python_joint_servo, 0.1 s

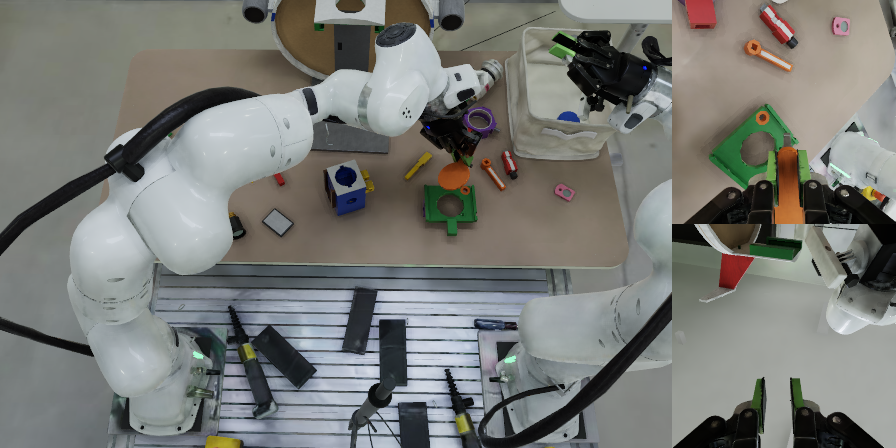R joints -3 -10 -25 -138 93 72 49, 478 -360 372, 27 92 28, -95 30 -8, 22. L joints -56 19 3 -97 -32 130 -2, 369 -218 167, -13 -47 -87, -52 -72 47, 18. Camera -245 18 1165, 42 2 -91, 2 -100 -1
right.servo_j([-0.061, -0.166, -0.433, -2.416, 1.624, 1.256, 0.854])
right.gripper.move(0.022)
left.servo_j([-0.977, 0.326, 0.060, -1.690, -0.553, 2.266, -0.035])
left.gripper.move(0.018)

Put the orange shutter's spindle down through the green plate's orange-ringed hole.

right.servo_j([-0.061, -0.167, -0.433, -2.425, 1.625, 1.256, 0.849])
right.gripper.move(0.023)
left.servo_j([-1.035, 0.418, 0.088, -1.542, -0.366, 2.149, -0.149])
left.gripper.move(0.000)
